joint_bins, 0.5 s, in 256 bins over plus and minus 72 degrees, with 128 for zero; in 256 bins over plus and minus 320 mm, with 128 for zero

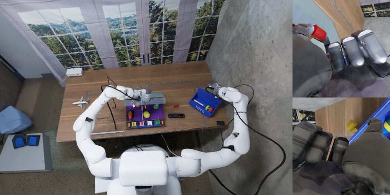R joints -27 -75 -12 -80 -76 59 10, 594 -548 228, 31 -59 -75, -83 -55 9, 66, tips -53 -130 243, -50 -208 243, -15 -141 140, 8 -146 132, 23 -149 128. L joints 1 35 45 -102 70 -65 -24, 549 2 244, 71 4 -70, 6 -100 0, 24, tips -61 144 230, -61 176 231, -27 144 136, -6 144 133, 13 147 129. Camera -112 -8 1353, 51 0 -86, 0 -100 0

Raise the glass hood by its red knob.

115 147 135 102 153 92 212 192 128 128 128 128 128 128 128 128 128 128 128 128 128 128 128 99 117 146 173 145 123 164 46 128 128 128 128 128 128 128 128 128 128 128 128 128 128 128
